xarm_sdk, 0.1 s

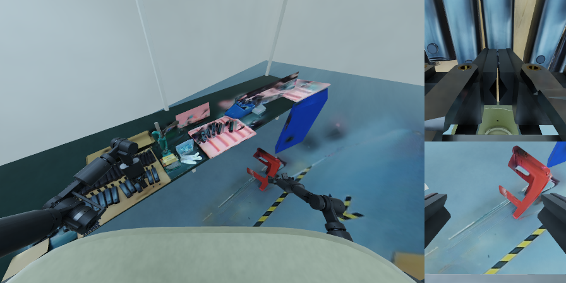R 608 -411 50, 76 1 -65, 2 -100 1, 78. L 570 433 44, 0 1 -100, 63 -78 -1, 1. Base. Camera 116 -1 820, 73 0 -68, 0 -100 0
right.set_servo_cartesian([607.6, -410.8, 50.3, 178.9, -49.2, 2.2])
right.set_gripper_position(850)
left.set_servo_cartesian([569.7, 433.0, 44.0, -179.6, -0.1, 39.1])
left.set_gripper_position(16)
base.move(0.0, 0.0, 0.0)

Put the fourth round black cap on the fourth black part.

right.set_servo_cartesian([607.8, -410.9, 50.5, 179.0, -49.2, 2.2])
left.set_servo_cartesian([571.1, 434.0, 41.9, -179.6, -0.1, 39.1])
left.set_gripper_position(0)
